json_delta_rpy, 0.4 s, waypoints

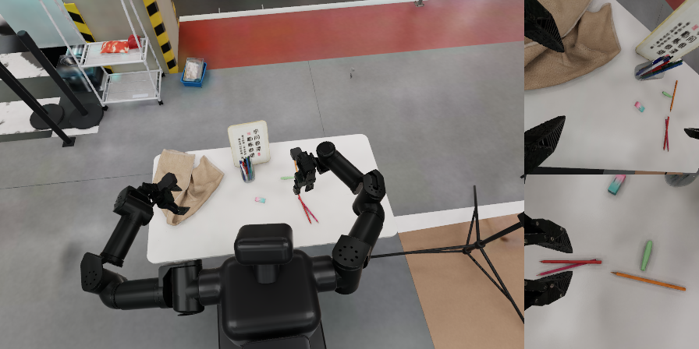R 451 -217 106, -4 -2 -100, 23 -97 1, 31. L 445 312 169, 22 -53 -82, -93 -38 0, 95. Camera -156 10 1437, 48 -3 -88, -11 -99 -2

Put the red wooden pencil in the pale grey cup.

{"right": {"position": {"x": 10.4, "y": 2.3, "z": -85.0}, "rotation": {"roll": -0.1, "pitch": 0.6, "yaw": 0.0}, "grip": 0.13}, "left": {"position": {"x": 0.1, "y": -0.1, "z": 0.1}}}
